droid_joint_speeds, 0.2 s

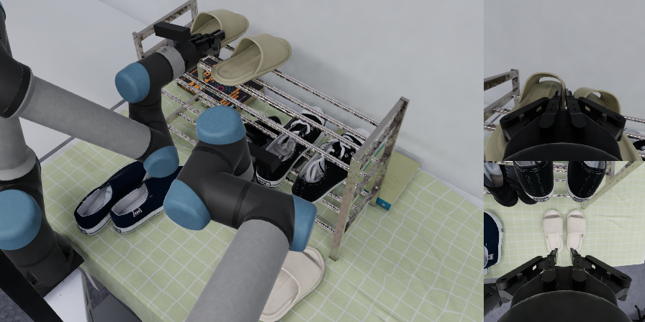R joints -164 -111 125 -107 -99 16, 303 -109 261, 10 -13 -99, 0 -99 13, 28. L joints -211 -80 128 -220 -59 -16, 616 237 384, 99 1 -12, 4 -98 20, 7. Camera -90 -412 1065, 49 40 -78, 63 -78 0

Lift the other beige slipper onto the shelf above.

[0.00, 0.00, 0.00, 0.00, 0.00, 0.00, 0.67, 0.00, 0.03, 0.01, -0.04, 0.00, 0.00, 1.00]
